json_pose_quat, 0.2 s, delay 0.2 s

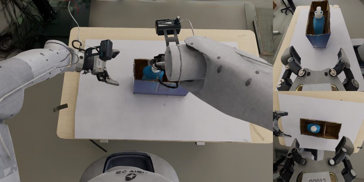R 477 -104 283, 46 5 -88, 12 -99 0, 125. L 495 65 166, 3 -91 -42, -100 -3 0, 126. Camera 175 -7 882, 31 1 -95, 3 -100 0
{"right": {"position": [0.477, -0.104, 0.283], "rotation": [0.014, -0.969, -0.056, -0.241], "gripper": 0.125}, "left": {"position": [0.495, 0.065, 0.166], "rotation": [0.374, 0.606, -0.587, 0.386], "gripper": 0.126}}

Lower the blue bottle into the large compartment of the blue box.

{"done": true}
